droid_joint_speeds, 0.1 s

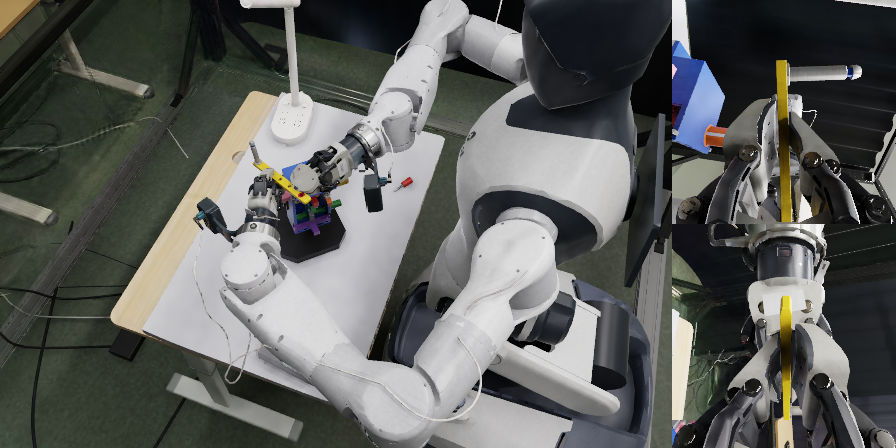R joints -7 -63 -1 -116 -86 2 28, 394 179 381, 45 89 -1, 17 -7 98, 7. L joints 24 -20 -16 -98 -85 3 -46, 467 152 366, 31 -94 -11, 16 -6 98, 7. Camera 110 743 1244, 19 -51 -84, -94 -35 0

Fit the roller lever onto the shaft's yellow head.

[0.00, 0.03, -0.01, 0.04, 0.00, -0.01, -0.13, 0.84, 0.00, 0.00, 0.00, -0.01, 0.00, 0.00, 0.00, 1.00]
